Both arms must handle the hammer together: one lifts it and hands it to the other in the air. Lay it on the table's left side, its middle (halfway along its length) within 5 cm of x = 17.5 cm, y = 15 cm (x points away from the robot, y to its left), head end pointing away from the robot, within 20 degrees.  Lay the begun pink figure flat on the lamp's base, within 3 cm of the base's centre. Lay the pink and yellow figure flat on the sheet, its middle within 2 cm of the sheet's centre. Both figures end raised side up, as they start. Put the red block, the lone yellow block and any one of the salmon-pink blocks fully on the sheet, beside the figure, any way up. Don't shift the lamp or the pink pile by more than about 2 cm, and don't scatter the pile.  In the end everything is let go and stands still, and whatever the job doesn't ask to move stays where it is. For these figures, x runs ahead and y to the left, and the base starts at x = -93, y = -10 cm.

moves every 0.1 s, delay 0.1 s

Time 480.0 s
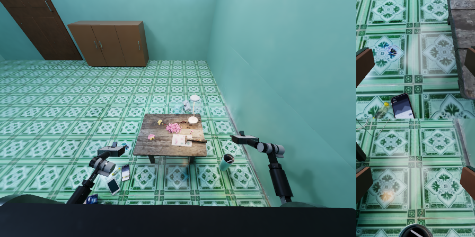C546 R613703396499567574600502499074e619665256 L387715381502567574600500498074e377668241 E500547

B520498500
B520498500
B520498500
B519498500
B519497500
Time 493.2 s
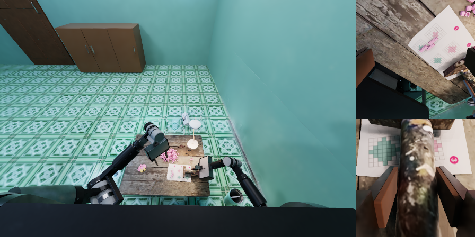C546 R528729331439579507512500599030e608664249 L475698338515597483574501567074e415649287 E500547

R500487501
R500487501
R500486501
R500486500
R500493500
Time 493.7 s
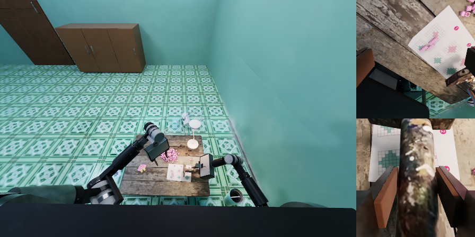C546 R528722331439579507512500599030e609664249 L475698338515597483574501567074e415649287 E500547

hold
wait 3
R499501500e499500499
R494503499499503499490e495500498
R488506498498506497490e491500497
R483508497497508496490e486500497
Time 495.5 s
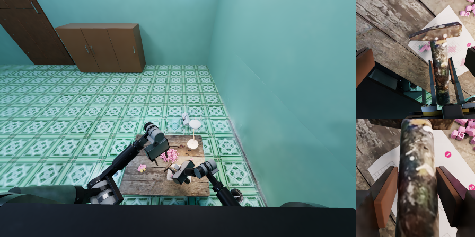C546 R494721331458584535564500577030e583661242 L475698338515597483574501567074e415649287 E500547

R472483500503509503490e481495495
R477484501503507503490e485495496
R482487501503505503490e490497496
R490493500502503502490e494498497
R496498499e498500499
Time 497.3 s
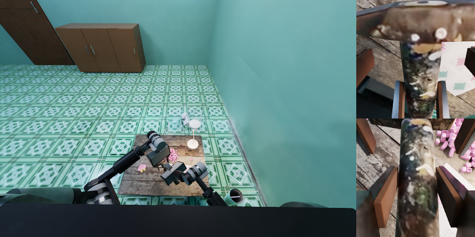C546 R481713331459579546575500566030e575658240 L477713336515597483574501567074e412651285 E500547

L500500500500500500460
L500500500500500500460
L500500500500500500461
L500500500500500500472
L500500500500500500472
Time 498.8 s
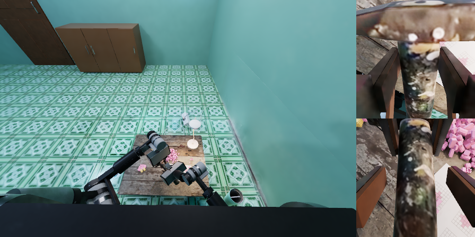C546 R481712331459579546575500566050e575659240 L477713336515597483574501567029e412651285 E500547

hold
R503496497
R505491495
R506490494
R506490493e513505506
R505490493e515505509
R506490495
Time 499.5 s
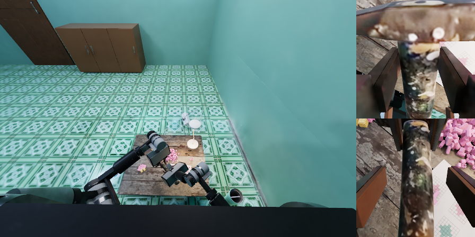C546 R484707328459579546575500566050e578660239 L477713336515597483574501567029e412651285 E500547

R505492495
R505492495500500500471
R505490494500500500471e510503506
R504492495500500500490e511503509
R502497499
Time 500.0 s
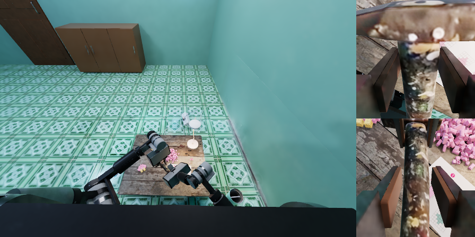C546 R486703325459579546575501566025e582661239 L477713336515597483574501567029e412651285 E500547

hold
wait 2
L498501501501501500490e499500501
L495504505501504501490e498499504
L490507509500508501490e497496509
L484508514501511501490e494494512
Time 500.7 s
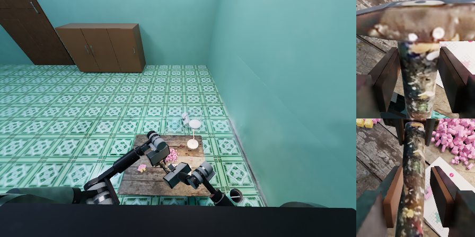C546 R487702325459579546575500566023e583661240 L475715338513598483578501563029e411650286 E500547

L479510518501513501490e492493515
L475511521501515501490e491491518
L470511524501517502490e490489519
L466511526500518502490e489487521
L464509527500518501490e488486522
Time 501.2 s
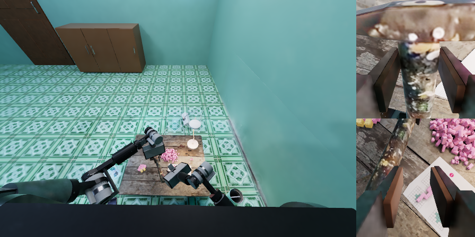C546 R487702325459579546575500566023e583661240 L462721348506598481593502537029e406645295 E500547

L461507527500518501490e487485521
L460506527499518501490e488484521
L460504527499517500490e488483520
L461502525499516499490e488484518
L462500522499515500490e489485516
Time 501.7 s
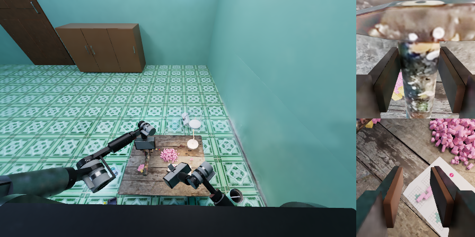C546 R487702325459579546575500566023e583661240 L440725363498598479600502502029e400637306 E500547

L465498520499513500490e490486515
L470498517499511499490e491487513
L476498513500508499490e492490509
L482498509500505499490e494493507
L490499505499503500490e498494505
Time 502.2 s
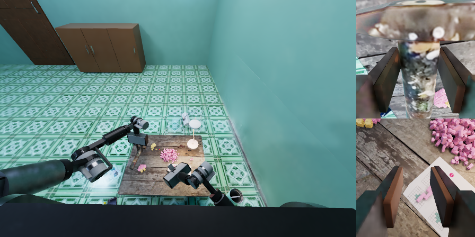C546 R487702325459579546575500566023e583661240 L424724372495598478598501481029e395630313 E500547

L496499503e501497503
hold
hold
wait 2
L500506500
L500512500
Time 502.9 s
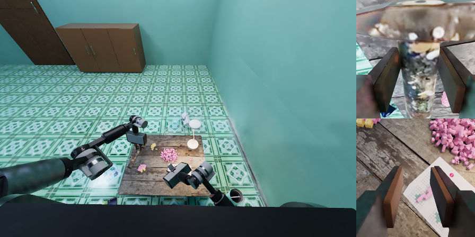C546 R487702325459579546575500566023e583661240 L422724373495597478598501479029e396628315 E500547

L500513500
L500513500
L500508500
L500507499
L500511500
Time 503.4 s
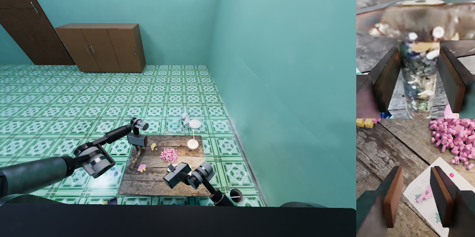C546 R487702325459579546575500566023e583661240 L422730373495597478598501479029e399626316 E500547

L501509500
L501505500e503497503
L500503500500500500532
L499501500500501500532
L500500500500500500520
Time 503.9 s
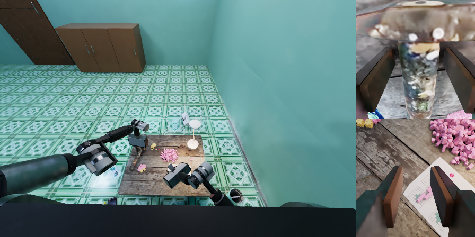C546 R487702325459579546575500566023e583661240 L423734373495597478598500479050e402624318 E500547

L500500500
hold
hold
L500495499
L500489500
L499490500
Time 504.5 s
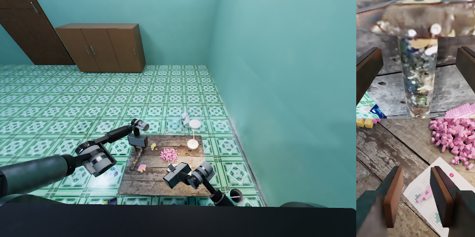C546 R487702325459579546575500566023e583661240 L423732373495597478598501479060e400625317 E500547

L500489500500500500514
L500487500500500500514
L500487500
L500488500
L500487500
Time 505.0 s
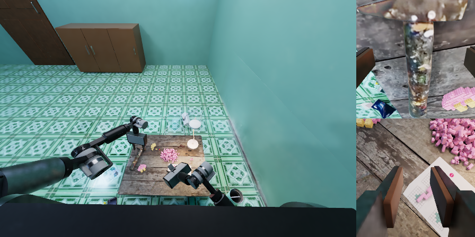C546 R487702325459579546575500566023e583661240 L423725373495597478598501479073e395628315 E500547

L500487500
L500494501
hold
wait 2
R505506504499499497500e501500506
R519523515496496491500e502499521
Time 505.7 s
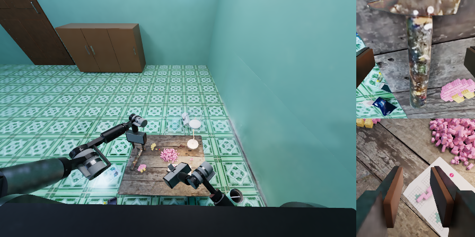C546 R487702325460579546575500566023e584661242 L422721373495597478598501479073e393628315 E500547

R535539529493492485500e505497538
R548544538490489482500e507493552
R556538541487489482500e507488558
R557526540486489484500e507484558
R550514534487490488500e507482553
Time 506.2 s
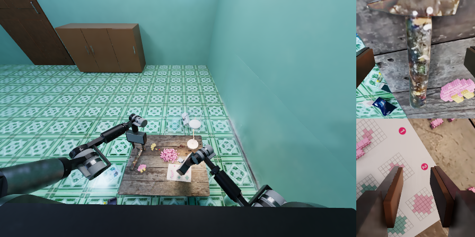C546 R511723341480595522559494580022e586657264 L422721373495597478598501479073e393628315 E500547

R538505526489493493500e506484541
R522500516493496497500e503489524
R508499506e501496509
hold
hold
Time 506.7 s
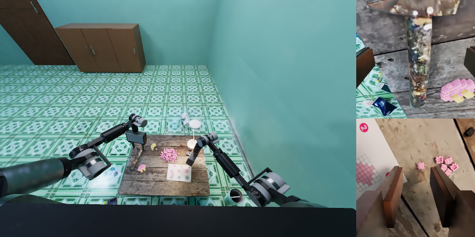C546 R525725350488599507551500586022e589651280 L422721373495597478598501479073e393628315 E500547

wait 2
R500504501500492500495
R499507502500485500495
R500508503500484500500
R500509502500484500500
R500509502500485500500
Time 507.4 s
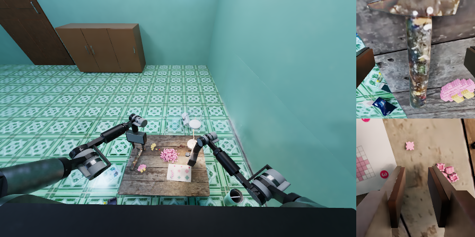C546 R525728351486599504531501595019e589650283 L422721373495597478598501479073e393628315 E500547

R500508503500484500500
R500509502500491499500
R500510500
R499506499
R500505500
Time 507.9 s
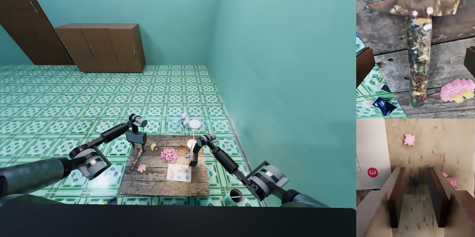C546 R525733351486599502515500599018e589648286 L422721373495597478598501479073e393628315 E500547

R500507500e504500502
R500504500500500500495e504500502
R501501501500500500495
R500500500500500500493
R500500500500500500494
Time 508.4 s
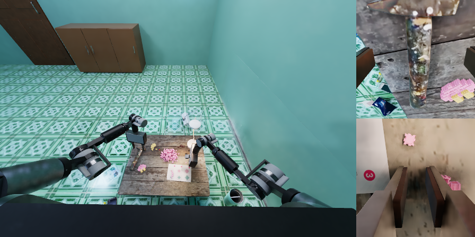C546 R525735352486599502515500599013e589648287 L422721373495597478598501479073e393628315 E500547

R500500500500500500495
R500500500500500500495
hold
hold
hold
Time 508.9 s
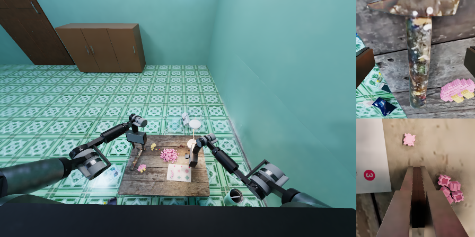C546 R525735352486599502515500599000e589648287 L422721373495597478598501479073e393628315 E500547

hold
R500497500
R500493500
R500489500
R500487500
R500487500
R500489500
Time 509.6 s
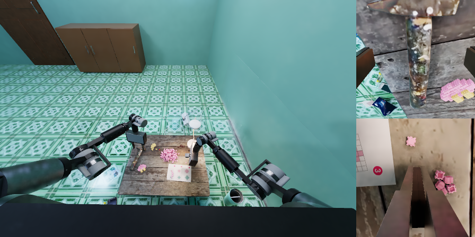C546 R525729351486599502515500599000e590648287 L422721373495597478598501479073e393628315 E500547

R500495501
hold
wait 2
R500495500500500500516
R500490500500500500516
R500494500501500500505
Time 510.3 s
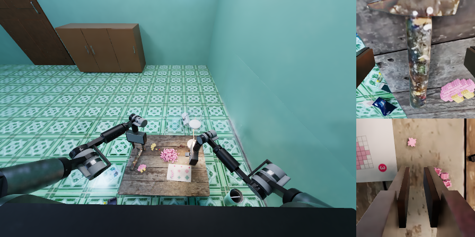C546 R525726351486599501515501599014e591648287 L422721373495597478598501479073e393628315 E500547

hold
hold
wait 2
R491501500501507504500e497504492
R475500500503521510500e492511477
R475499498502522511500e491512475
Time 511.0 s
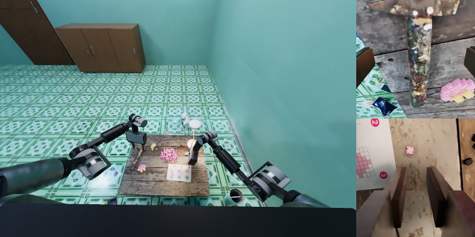C546 R523725352484599504520499598016e591649285 L422721373495597478598501479073e393628315 E500547

R489500497500509505500e496506487
R498501499
hold
hold
hold
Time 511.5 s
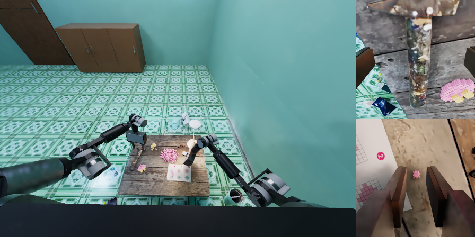C546 R517725352476597510538500592016e588652279 L422721373495597478598501479073e393628315 E500547

R500506500500498500500
R500512500500496500500
R500513499500496500500
R499512499500496500500
R499507500
R500507500
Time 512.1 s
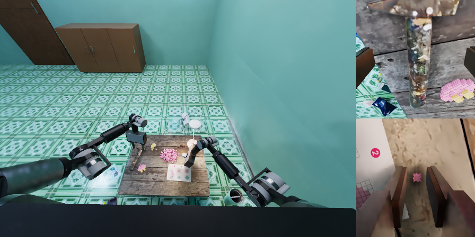C546 R517730351476597508532500595016e588651280 L422721373495597478598501479073e393628315 E500547

R500509500
R500507499
R500506499e504500504
R500506500e505499504
R501504501500500500495
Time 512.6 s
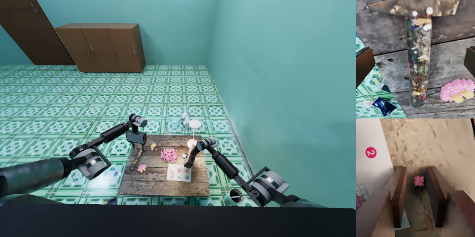C546 R516734351475597508532500595016e588651281 L422721373495597478598501479073e393628315 E500547

R500501500500500500495
R500500499500500500494
R500501499500500500495
R501501500500500500495
R501500500500500500495
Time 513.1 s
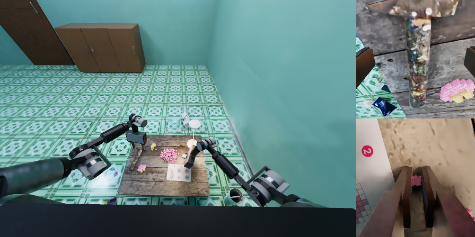C546 R516734352475597508532500595006e589651281 L422721373495597478598501479073e393628315 E500547

hold
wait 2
R500497500500500500506
R500492500
R500489500
R500487500
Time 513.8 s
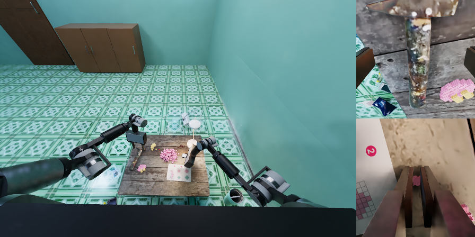C546 R517732351475597508532500595006e589651281 L422721373495597478598501479073e393628315 E500547

R500487501
R500489501
R500494501
hold
hold
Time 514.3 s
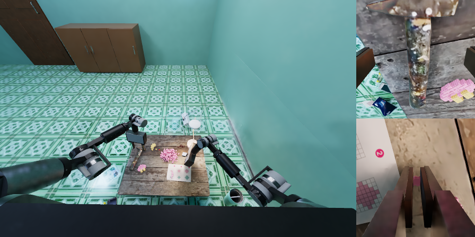C546 R517727351475597508532500595006e590651281 L422721373495597478598501479073e393628315 E500547

hold
R502499487500494500500e505505493
R505497456500482500500e516516475
R509496433500474500500e523522461
R509497444500480500500e518517468
R504500476500493500500e508507486
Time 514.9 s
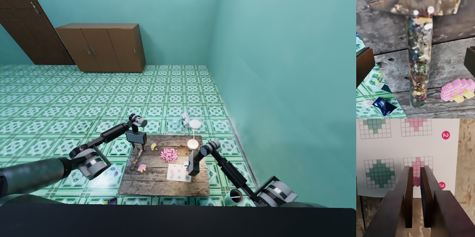C546 R519725332474597501505500600006e596657271 L423721373495597478598501479073e393628315 E500547

R500501496
hold
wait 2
R500506500
R500512500
R500513499
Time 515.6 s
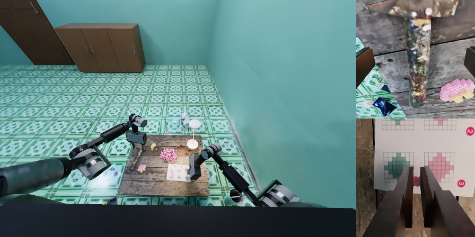C546 R520727328474597501502500600006e598659268 L423721373495597478598501479073e393628315 E500547

R500509499
R500508500
R500510500
R500507499
R500505499
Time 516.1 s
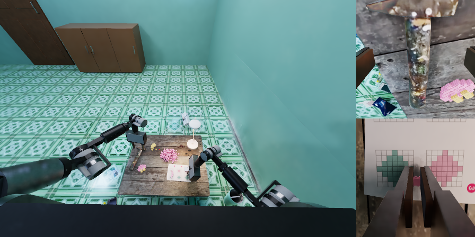C546 R520732328474597501502500600006e598659267 L423721373495597478598501479073e393628315 E500547

R500506500
R500504500500499500515
R500501499500499500515
R500500500500500500505
hold
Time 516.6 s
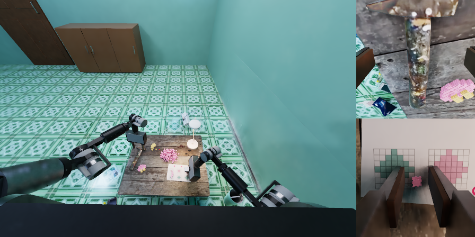C546 R520734328474597500501500600020e597659267 L423721373495597478598501479073e393628315 E500547

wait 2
R500494500
R500488500
R500489501
R500489501500500500540
R500487500500500500540
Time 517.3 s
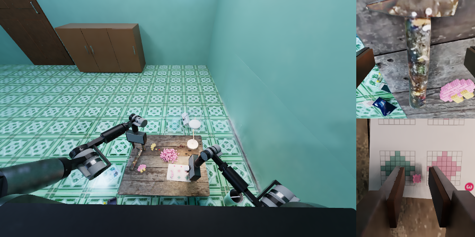C546 R520730328474597500501500600032e598659268 L423721373495597478598501479073e393628315 E500547

R500488500500500500518
R500495501
hold
hold
hold
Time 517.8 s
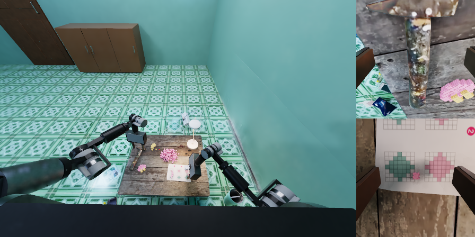C546 R520726328474597500501500600061e596658269 L423721373495597478598501479073e393628315 E500547

R488499499e493498505
R462498498498501499500e475489517
R441497498498503497500e457479529
R436495500500503495500e451473532
R448494502502503494500e455472527
R469495503502502495500e471480516
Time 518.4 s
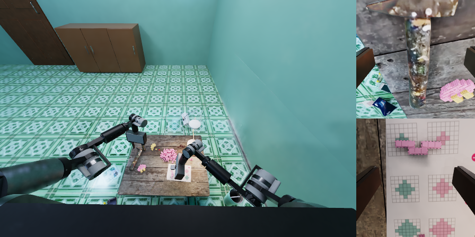C546 R495725328480598500506502600061e581650279 L422721373495597478598501479073e393628314 E500547

R489497501e489492506
hold
hold
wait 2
R501507500
R501513500
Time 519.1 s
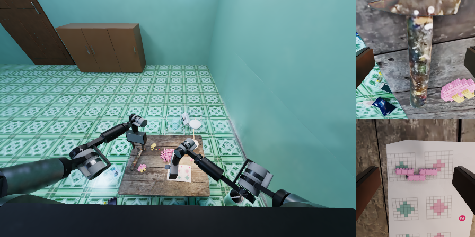C546 R490724328483599501507500600061e574645283 L422721373495597478598501479073e393628315 E500547

R501513499
R501513499
R501510499
R501508499
R500509500
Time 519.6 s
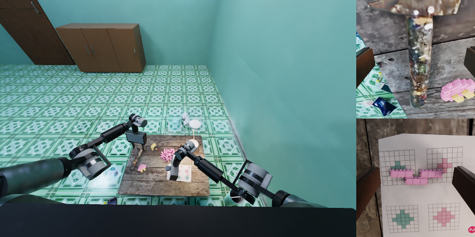C546 R491731328483599501507500600061e574646282 L422721373495597478598501479073e393628315 E500547

R500507500
R500506499
R500506500
R500504500500500500495e502500503
R500501500500500500495
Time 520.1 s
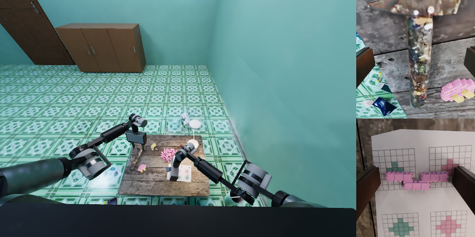C546 R491734328483599501507500600060e573645282 L422721373495597478598501479073e393628315 E500547

R500500500500500500492
R500500500500500500492
R500500500500500500492
R500500500500500500492
R500500500500500500492
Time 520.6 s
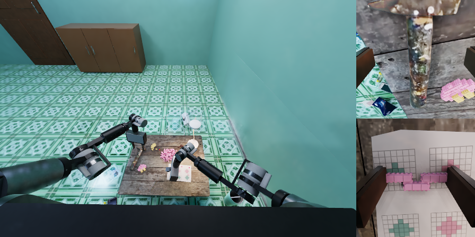C546 R491734328483599501507500600049e573645283 L422721373495597478598501479073e393628315 E500547

R500500500500500500495
R500500500500500500495
R500496500500500500506
R500492500
R500489500
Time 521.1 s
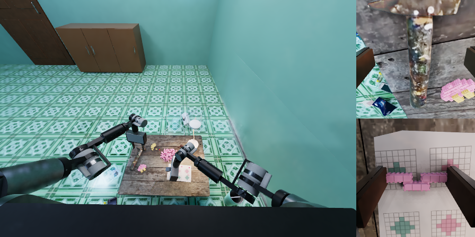C546 R491733328483599501507500600049e574645283 L422721373495597478598501479073e393628315 E500547

R500487500
R500487501
R500489501
R500495501
hold
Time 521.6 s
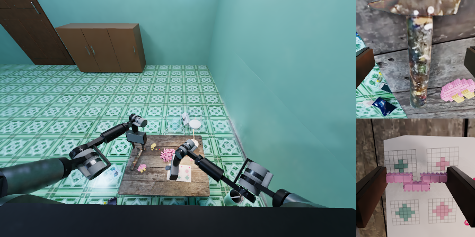C546 R491727328483599501507500600049e576646284 L422721373495597478598501479073e393628315 E500547

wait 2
R502500508501504502500e504502500
R511500529503514505500e513505500
R526499554504526508500e523508502
R542496574505535511500e532509502
R558492586507539512500e537510501
